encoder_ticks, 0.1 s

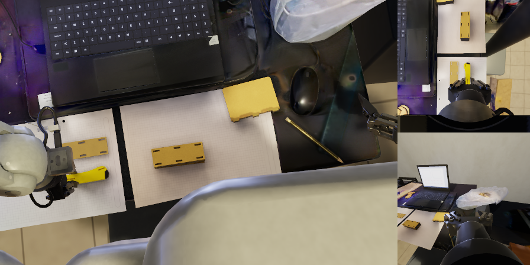R joints 44 -62 -107 138 42 -20 -18, 294 -328 191, 78 24 -59, 27 -96 -3, 89. L joints 132 59 -31 -124 -66 13 -13, 212 251 18, 0 -12 -99, -100 -7 1, 20. Camera 103 13 1071, 16 -2 -99, -11 -99 0
2549,1347,832,3614,2521,1817,1843,89,3545,2724,1692,636,1292,2197,1904,20

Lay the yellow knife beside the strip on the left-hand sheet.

2549,1347,832,3614,2521,1817,1843,89,3546,2724,1691,636,1292,2197,1904,12
